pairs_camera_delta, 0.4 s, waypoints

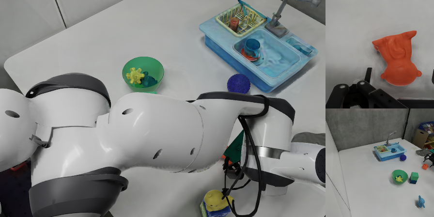R 224 151 848, -28 12 95, 69 -66 29, 88. Camera 826, 0 -55 -84

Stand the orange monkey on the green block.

position x=-1 y=+6 z=+14 rotation rx=-0.7 ry=+0.9 rz=+0.2 grip=-1
